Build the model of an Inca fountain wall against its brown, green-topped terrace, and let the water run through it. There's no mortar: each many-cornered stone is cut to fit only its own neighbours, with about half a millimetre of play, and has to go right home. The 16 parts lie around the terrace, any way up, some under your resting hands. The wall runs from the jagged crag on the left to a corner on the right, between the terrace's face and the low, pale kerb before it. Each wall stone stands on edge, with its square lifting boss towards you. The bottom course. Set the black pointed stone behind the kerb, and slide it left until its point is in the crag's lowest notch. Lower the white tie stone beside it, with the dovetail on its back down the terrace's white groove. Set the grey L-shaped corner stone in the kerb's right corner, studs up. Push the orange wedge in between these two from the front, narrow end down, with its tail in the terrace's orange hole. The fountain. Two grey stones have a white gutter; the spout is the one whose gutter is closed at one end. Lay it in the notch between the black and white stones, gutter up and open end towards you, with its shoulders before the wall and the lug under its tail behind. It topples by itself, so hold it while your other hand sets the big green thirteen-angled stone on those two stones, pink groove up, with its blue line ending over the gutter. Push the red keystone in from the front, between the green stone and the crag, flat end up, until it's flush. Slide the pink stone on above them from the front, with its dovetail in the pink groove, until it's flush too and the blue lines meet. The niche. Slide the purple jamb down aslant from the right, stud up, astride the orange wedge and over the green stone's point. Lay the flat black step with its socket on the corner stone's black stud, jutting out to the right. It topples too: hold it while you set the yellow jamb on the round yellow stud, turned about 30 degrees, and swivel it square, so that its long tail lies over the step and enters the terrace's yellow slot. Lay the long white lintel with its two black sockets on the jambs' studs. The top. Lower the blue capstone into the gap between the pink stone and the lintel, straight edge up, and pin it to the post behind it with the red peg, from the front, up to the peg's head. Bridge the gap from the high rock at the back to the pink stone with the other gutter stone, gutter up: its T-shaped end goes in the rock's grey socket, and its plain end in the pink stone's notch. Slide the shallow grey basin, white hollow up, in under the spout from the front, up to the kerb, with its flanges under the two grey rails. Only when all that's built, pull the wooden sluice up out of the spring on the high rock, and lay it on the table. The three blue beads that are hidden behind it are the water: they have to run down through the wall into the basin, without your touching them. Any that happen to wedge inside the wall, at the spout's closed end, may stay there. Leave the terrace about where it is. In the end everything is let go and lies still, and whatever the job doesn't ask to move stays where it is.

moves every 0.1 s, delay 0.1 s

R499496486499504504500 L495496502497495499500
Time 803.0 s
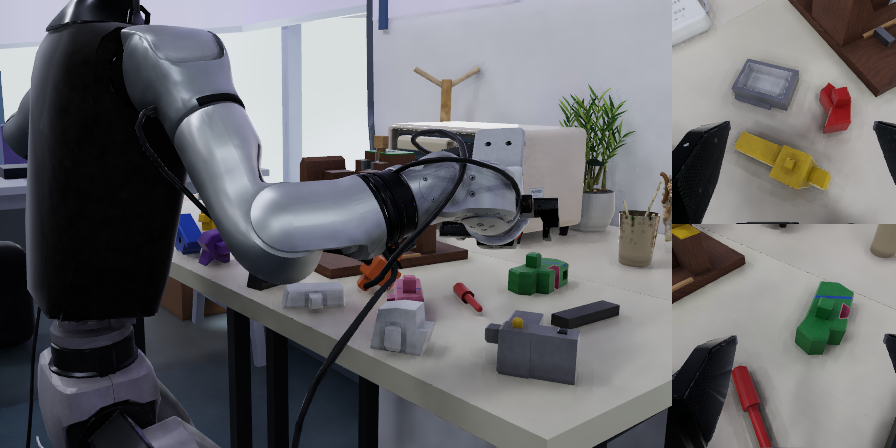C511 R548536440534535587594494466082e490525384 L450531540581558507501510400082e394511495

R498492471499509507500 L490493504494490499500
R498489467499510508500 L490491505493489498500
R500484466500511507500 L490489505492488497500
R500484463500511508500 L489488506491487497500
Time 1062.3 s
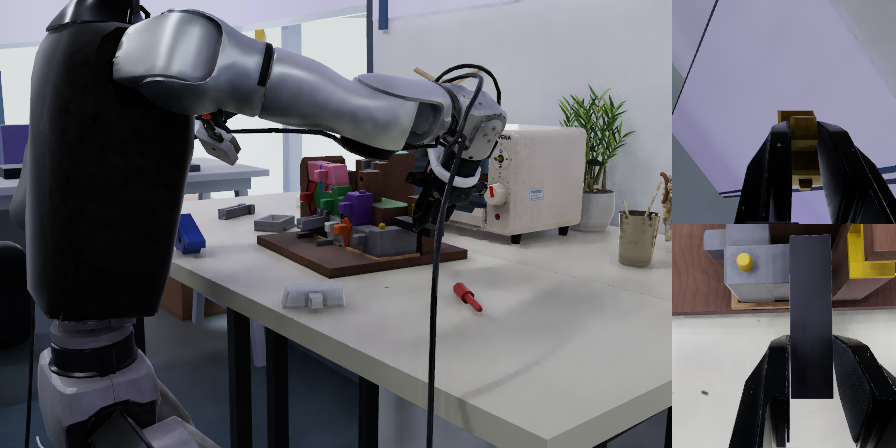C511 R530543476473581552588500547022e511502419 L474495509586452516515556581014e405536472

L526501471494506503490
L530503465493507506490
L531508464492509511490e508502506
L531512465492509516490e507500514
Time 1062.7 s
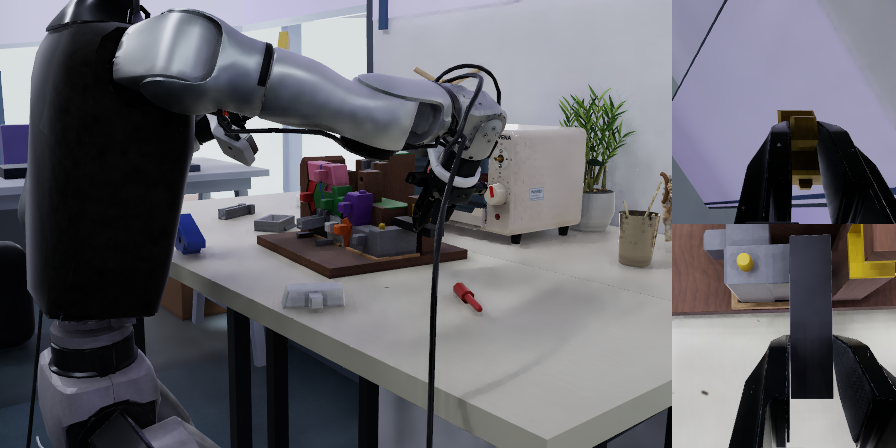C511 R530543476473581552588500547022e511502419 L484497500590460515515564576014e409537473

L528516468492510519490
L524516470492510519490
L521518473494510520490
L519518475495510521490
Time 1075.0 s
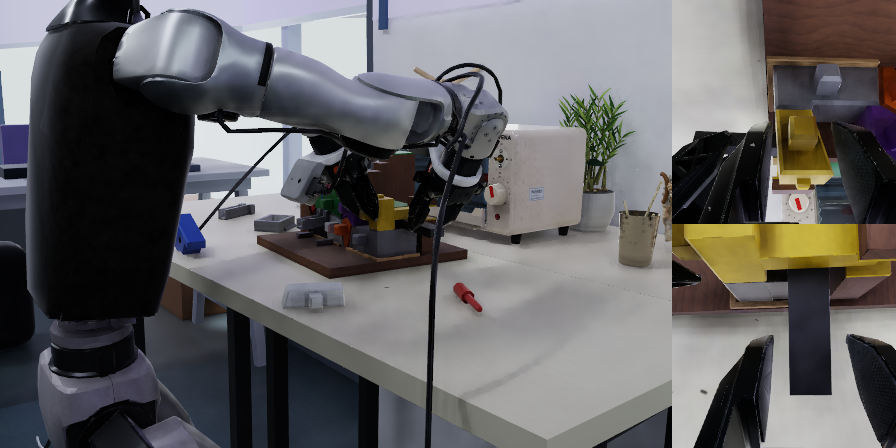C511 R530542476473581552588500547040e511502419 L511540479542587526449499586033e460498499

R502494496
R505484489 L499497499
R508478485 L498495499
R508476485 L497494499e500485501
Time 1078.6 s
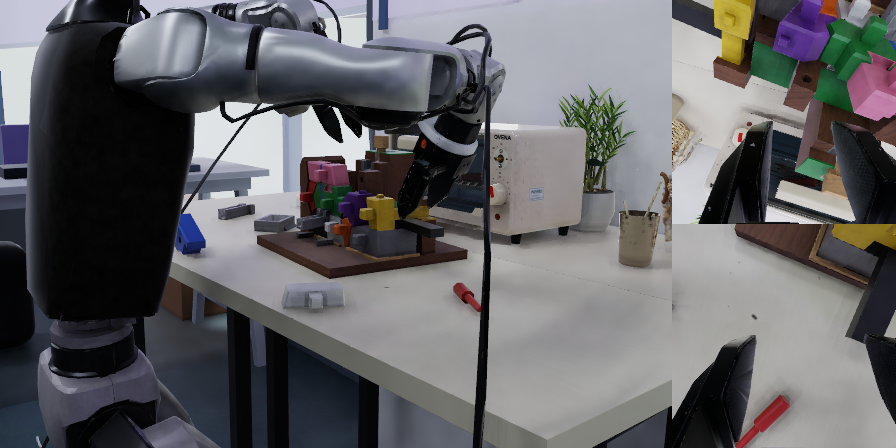C511 R524535461468588535561491579060e513494407 L505515500544589512432524569033e443478508

R485505489499489499500 L490495522496497499500
R485505488499489499500 L488497521496498499500
R484506485498488499500 L484498525496497499500
R481507480498486499500 L479498534495495499500
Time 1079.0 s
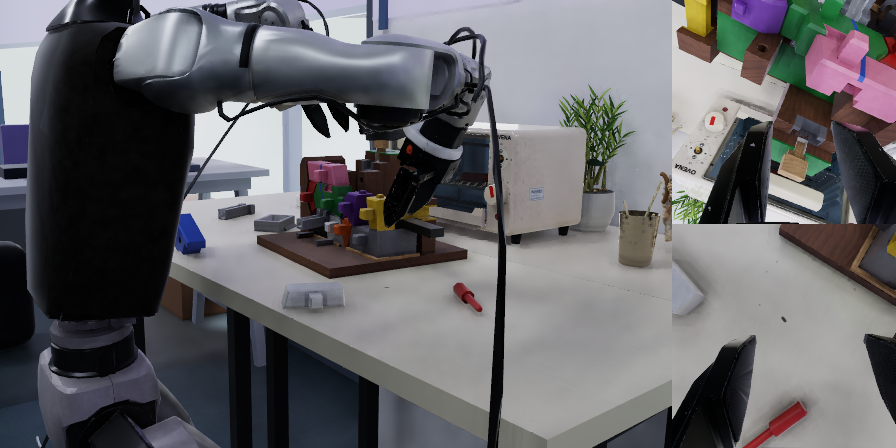C511 R519536457465589529550491586060e512494402 L501513510544589511428528564033e437478509

R485505487498489499500 L487498522496497499500
R485506487498489500500e499494492 L485501521496497499500
R483507485498488500500e498493493 L481503523496497498500
R480508481498486501500 L475504531496495498500
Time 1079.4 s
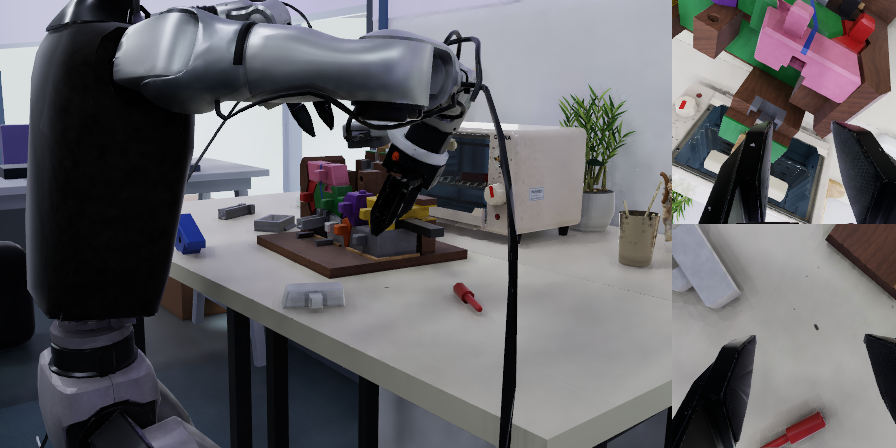C511 R513538450462590521535493593060e512493398 L494514521545589509425532557033e433479510

R484506487499490501500 L484502521498497499500
R485506489499489501500 L482505521498497500500
R485508487498488501500 L478508523497496499500
R483509483497485502500 L471511529496494499500
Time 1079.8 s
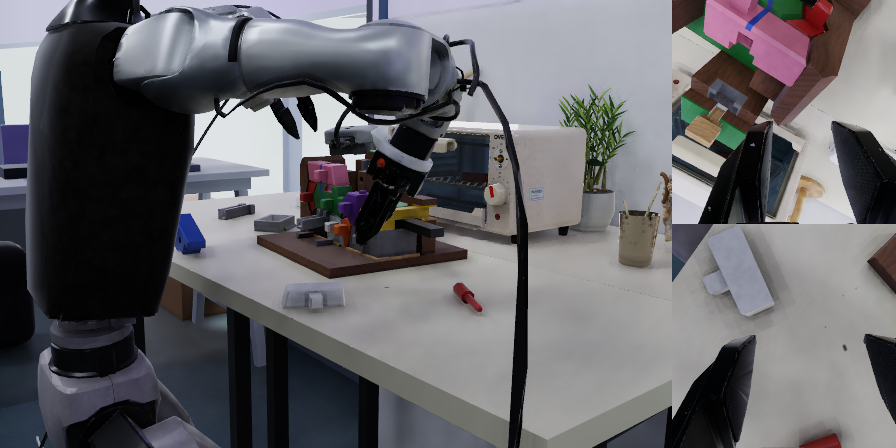C511 R508540447459590516524494597060e511492396 L488515528545589508423535553033e430480511

R489506488498490501500 L480507520498496499500
R490506489498490502500 L480510516498496500500
R490507489498488502500 L476514517498495500500
R488508488498486503500e501498503 L471517521497494500500
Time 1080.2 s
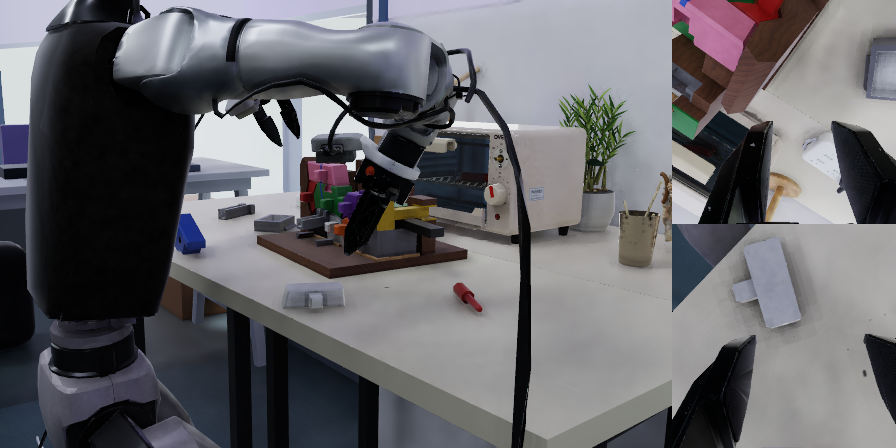C511 R503542442456589507510497599060e511492395 L480520536546589507419538546033e426481511

R490506491498489502500e501496503 L478512515498496499500
R493505493498492503500 L483513509498497499500
R494505495498494503500 L486514505498497500500
R495504497499493503500 L488515503498496500500
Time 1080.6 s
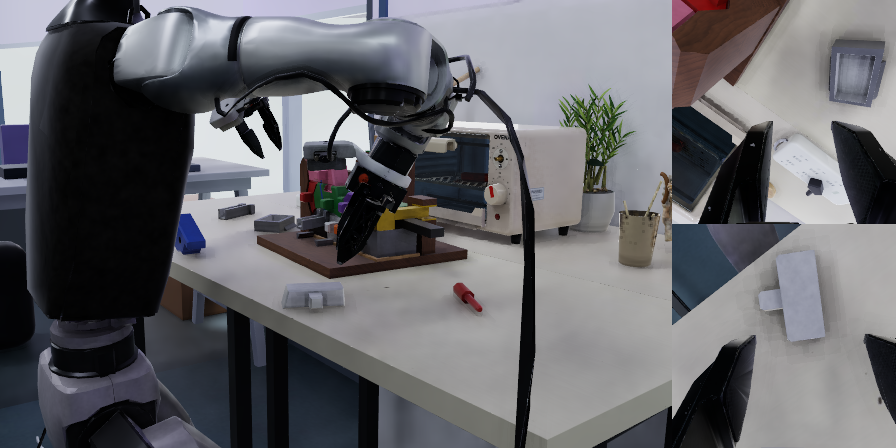C511 R501543440454589501498498600060e511492396 L473524540546589507418539541033e424483511

R496504497499494503500 L491512502499497499500
R497504498499495502500 L492510502499497499500
R498503498499496502500e501496506 L494508502
R497503498499496502500e501494506 L494507502
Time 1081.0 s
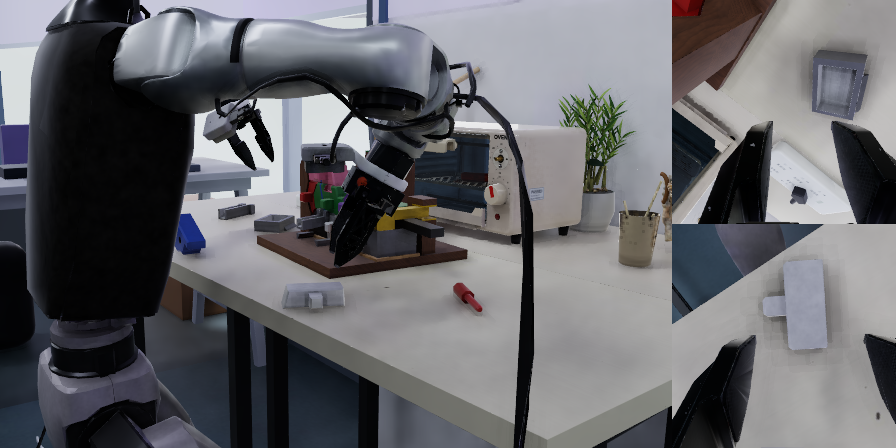C511 R500544439452588497491499600060e511493398 L471529541546588507417541537033e421484511

R497503498499497502500 L493508502500498500500
R496504498499497503500 L493508502
R497502499499498502500 L494507502499498500500
R498501500 L496504501
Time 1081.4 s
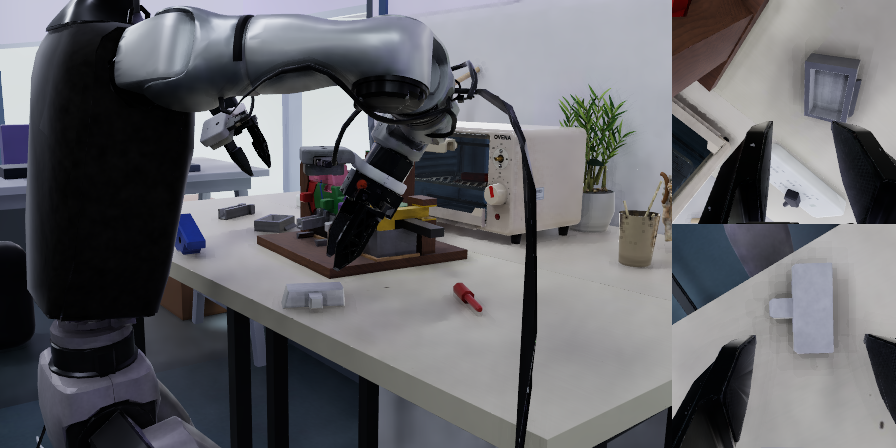C511 R499545439451587494487499599060e512491399 L469531541547588507417542536033e420484511

L496503502
L496502501
L496502500
L496502500
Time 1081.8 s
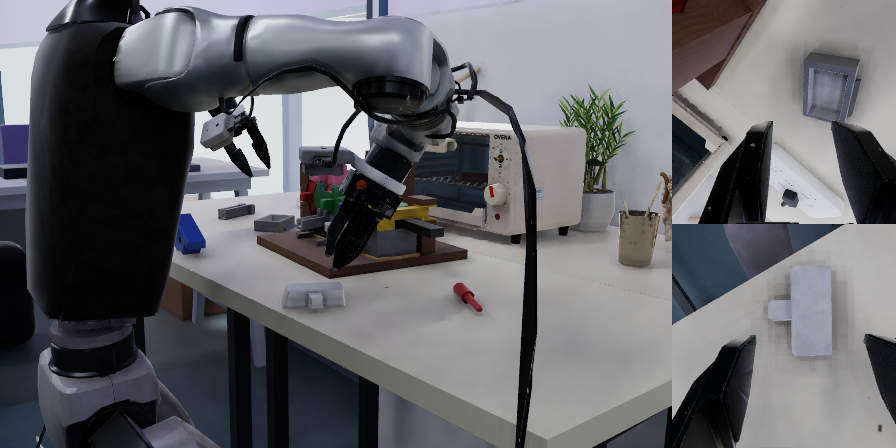C511 R499545439451587494487500599060e512491399 L469532542547588507416542535033e420484511

L497502500
L497501500
L498501500
hold
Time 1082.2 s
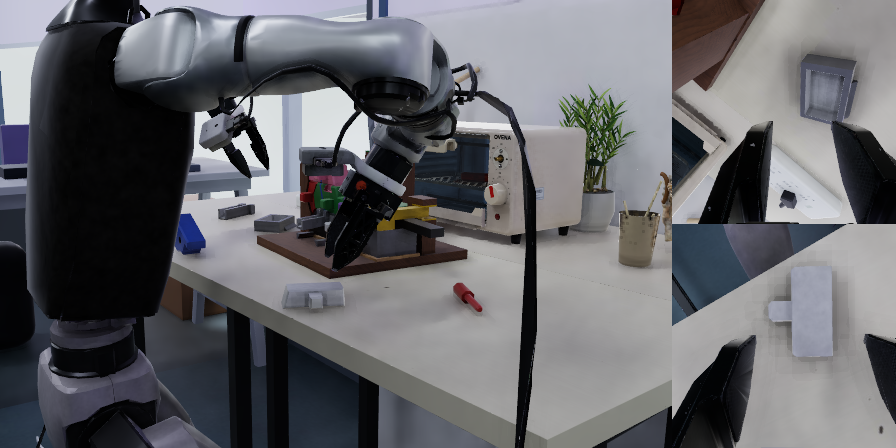C511 R499545438450587494487500599060e512492399 L468532542547588507416542535033e419484511

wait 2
R496509498
R493516497
R493518496
R494516497
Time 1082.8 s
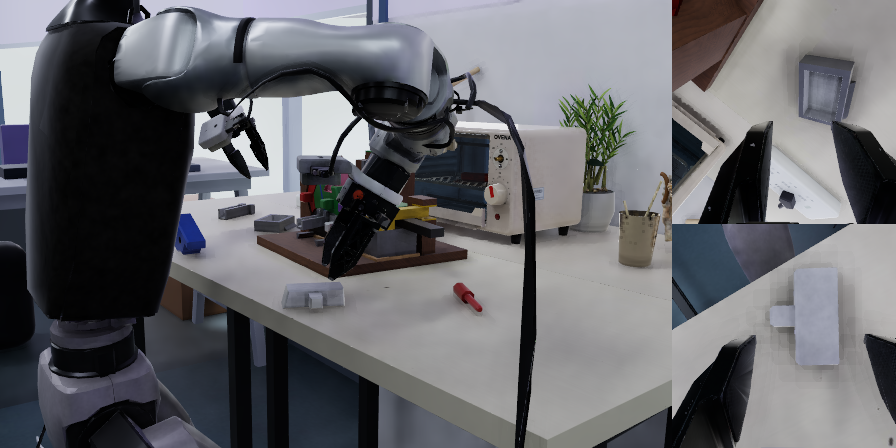C511 R497548438450586494488500599060e512493399 L468532542547588507416542535033e419484511

R494513498
R494512499
R495510499
R497507499
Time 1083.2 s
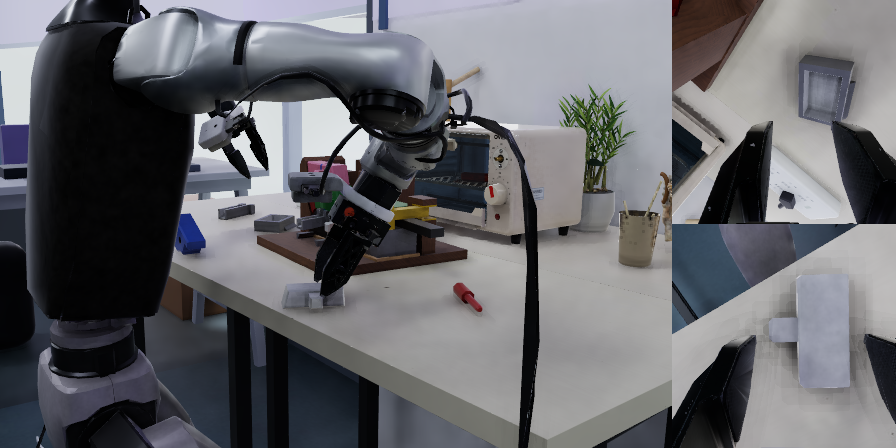C511 R495552437450586494488500599060e512495399 L468532542546588507416541535033e419484511

R497507498
R497507499
R496508498
R497507499
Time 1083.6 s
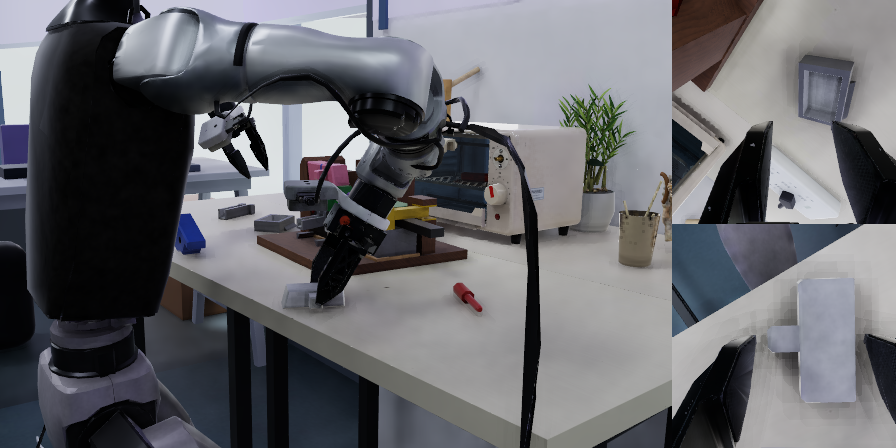C511 R494554437450586494488500599060e512496399 L468532542546588507416541535033e419484511

R497505498
R498503499
R499502499
R500502499
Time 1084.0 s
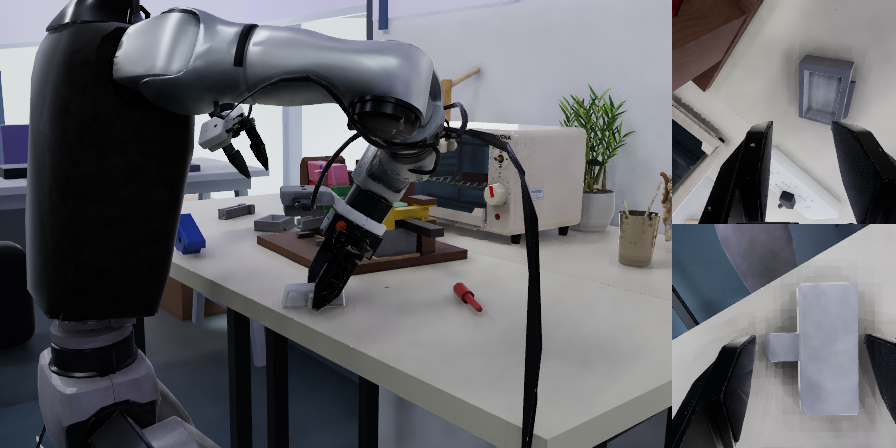C511 R493555437450587494488500599060e512496399 L468532542547588507416542535033e419484511

R500502499
hold
hold
R500500499500499500472
R500500500500499500472
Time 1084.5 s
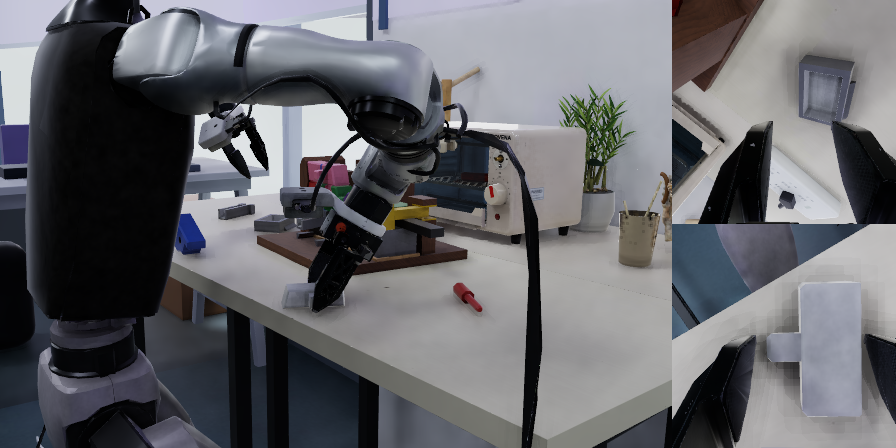C511 R493556437451587493487500599055e512497399 L468532542547588507416542535033e419484511

R500500500500499500483
R500500500500500500488
R500500500500500500488
R500500500500500500488
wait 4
R500494500
R500488500
R501485503502508499490
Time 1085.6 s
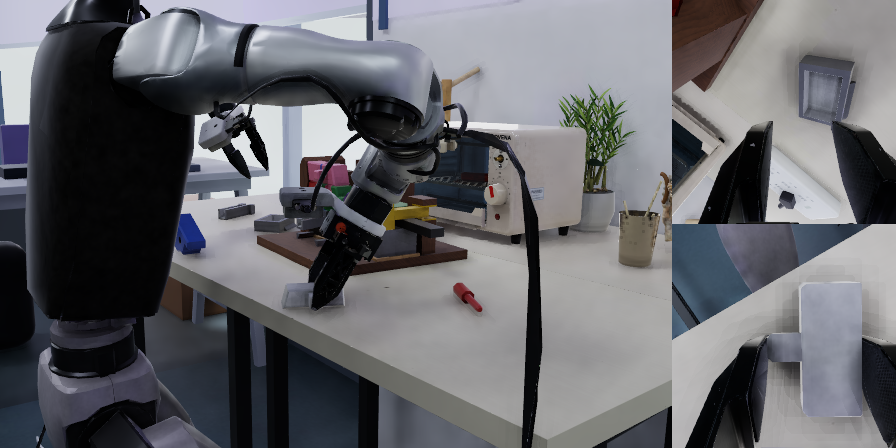C511 R493555437451587493487500599045e511496399 L468532542547588507416542535033e419484511

R502486507504515497490
R504485515505521495490
R505483522506522495490
R507481529506523496490
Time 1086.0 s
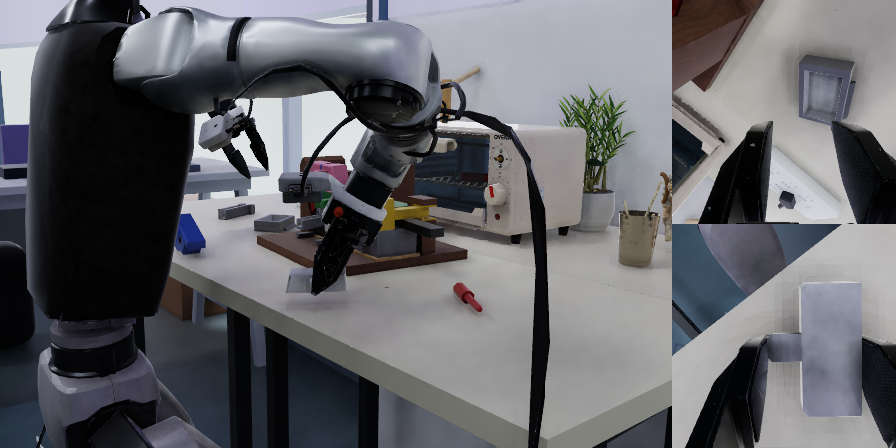C511 R495550440455589505506497600045e511492396 L468532542547588507416542535033e419484511

R509479533505523497490
R511478537505522498490
R511477539505521499490
R509482529504516500490
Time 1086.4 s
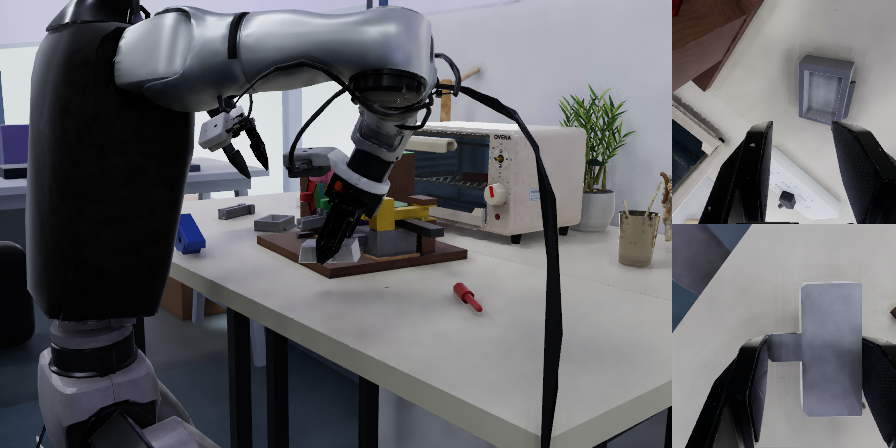C511 R497545449461590519528493596045e511490397 L468532542547588507416542535033e419484511

R510482530503516500490
R512481533503517500490
R511481533504515500490
R513480533504517501490
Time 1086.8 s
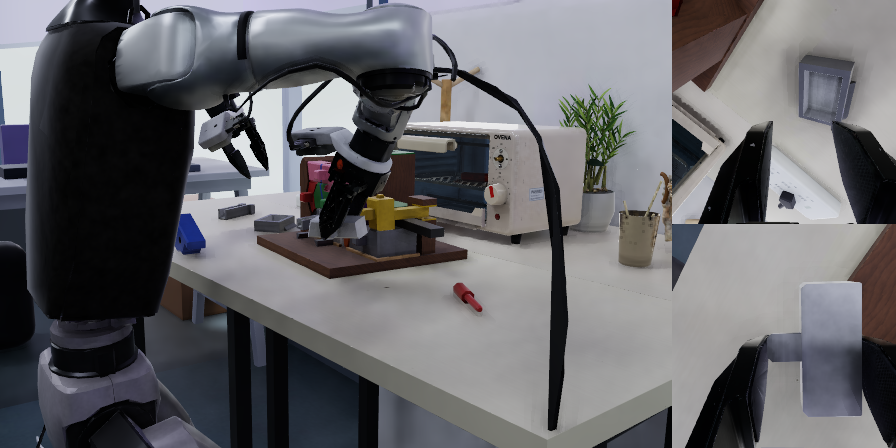C511 R500540460464589527544491589045e512488403 L468532542547588507416542535033e419484511

R514479535503518501490
R513480534503516501490
R514480533503517502490e500500522
R514481532503517502490e499501522
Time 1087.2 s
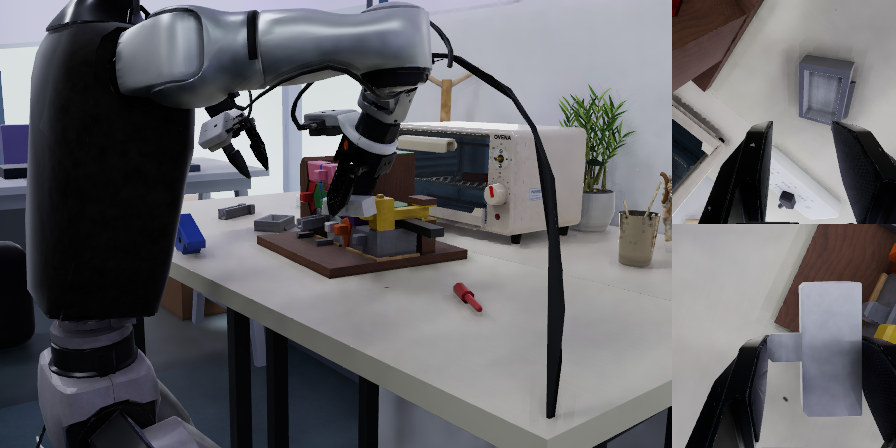C511 R503535470469589534560491580045e513487410 L468532542547588507416542535033e419484511

R512480531503515502490
R512483525501515503490
R511485521501513503490
R509487518501511503490
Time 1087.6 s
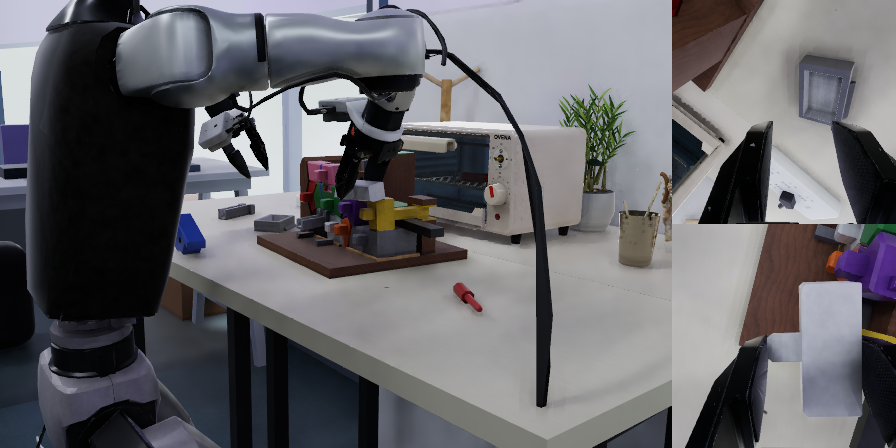C511 R507531480472588539574493567045e512487418 L468532542547588507416542535033e419484511

R508488515502509502490
R506489513502508501490
R505490509502505501490
R505491509501507501490
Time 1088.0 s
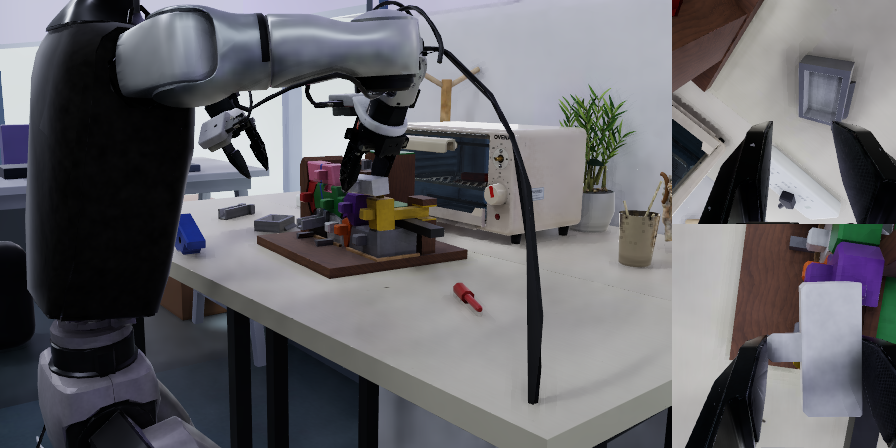C511 R508530483473587541579496561045e511487421 L468532542547588507416542535033e419484511

R505491510501509503490
R504492511500511504490
R506492511501511503490
R505492508501507501490
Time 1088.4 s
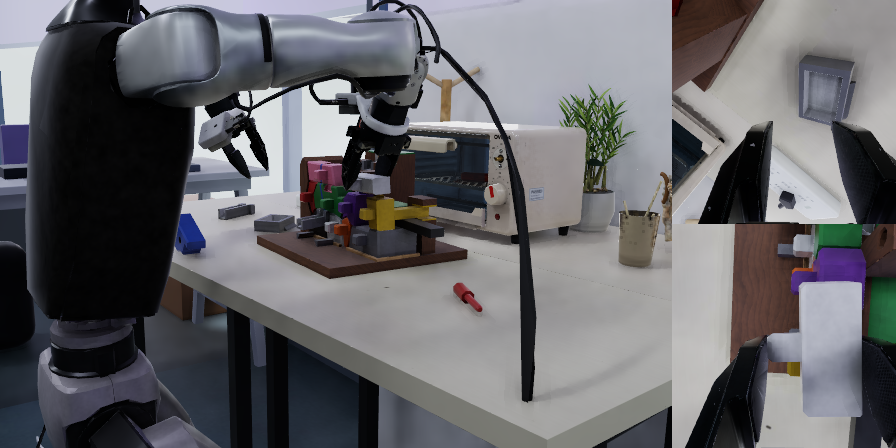C511 R509530485474587541585500553045e510487424 L468532542547588507416542535033e419484511

R504492505502503500490
R503492504
R501492504
R501492504
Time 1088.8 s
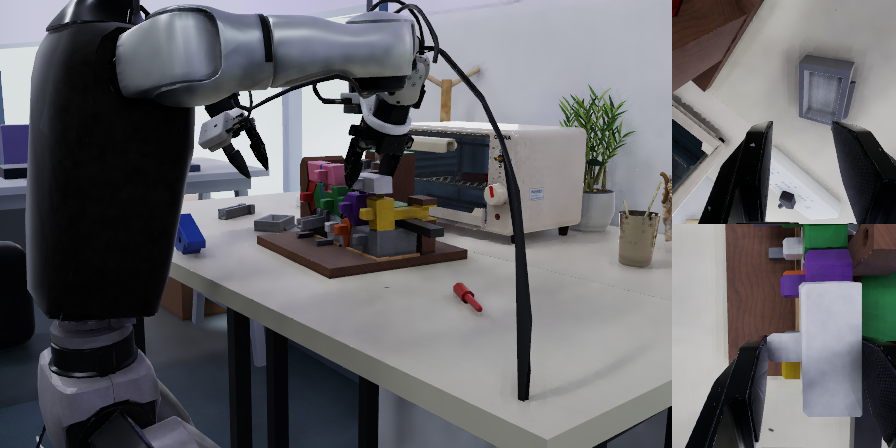C511 R510530486475587542587502549045e510487425 L468532542547588507416542535033e419484511

R501492504
R501494503
R500497502
R500498501
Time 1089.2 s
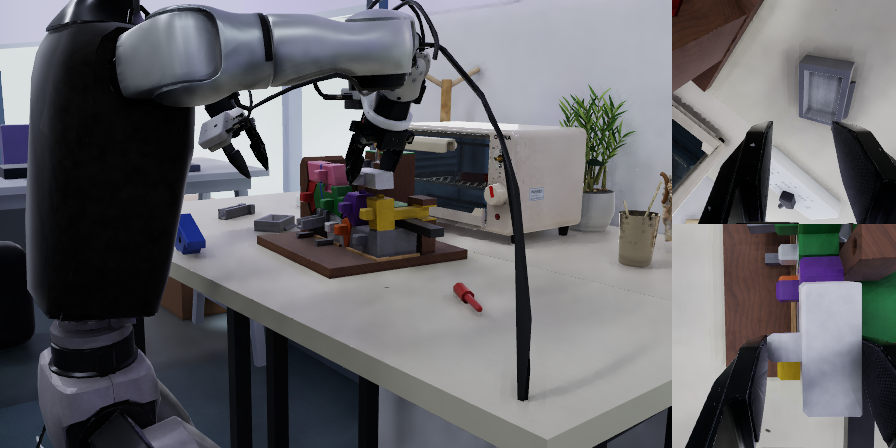C511 R510528487476587544587500548045e510486425 L468532542547588507416542535033e419484511

hold
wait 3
R501502500
R502504500500501500490
R502505500
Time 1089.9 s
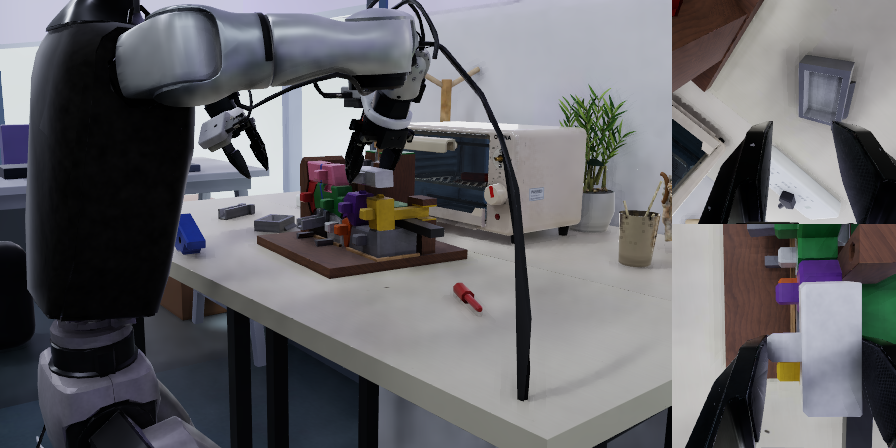C511 R510528487476586544587500549045e510487425 L468532542547588507416542535033e419484511

R502507499
R501507500
R500506500
R501506500
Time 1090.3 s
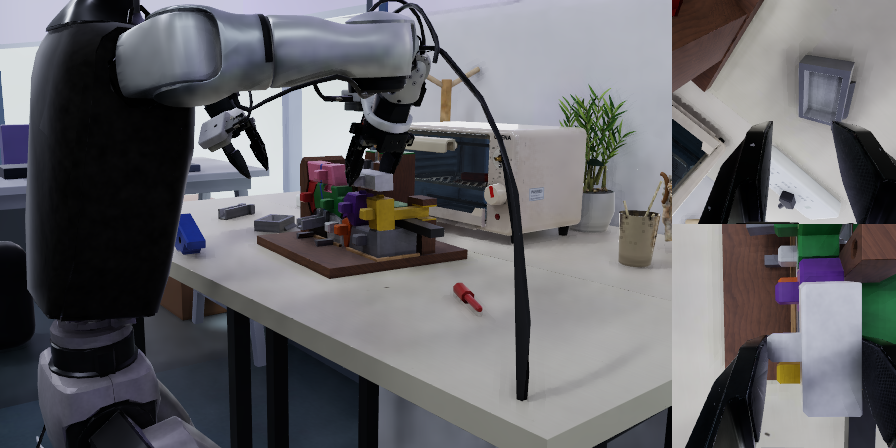C511 R510529487475586544587500549045e510487425 L468532542547588507416542535033e419484511

R501506499
R501506499
R501506499
R502507499
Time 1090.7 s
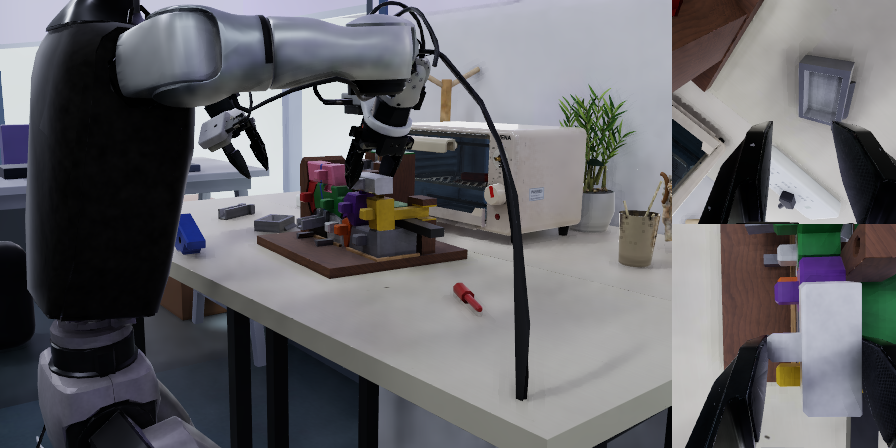C511 R510530487475586544588500548045e510488425 L468532542547588507416542535033e419484511

R502508498498501500490
R501507498
R501506498
R501505497
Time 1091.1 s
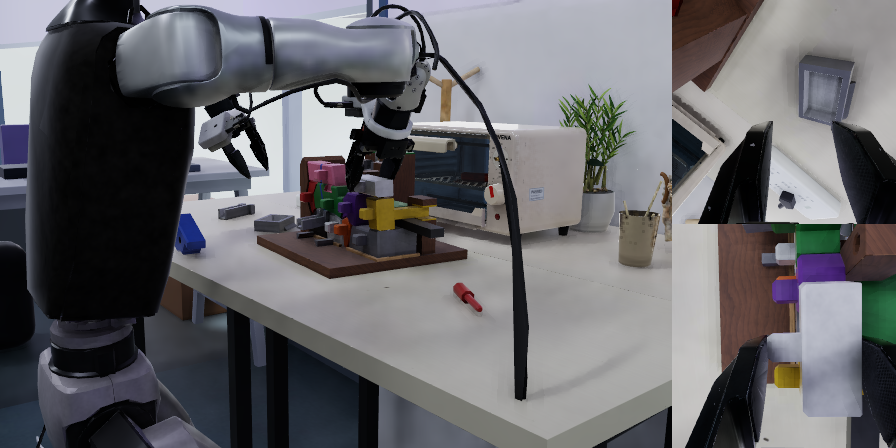C511 R511531487475586544588500548045e510488425 L468532542547588507416542535033e419484511

R501505497
R501505498
R501505498
R501504498
R500502499
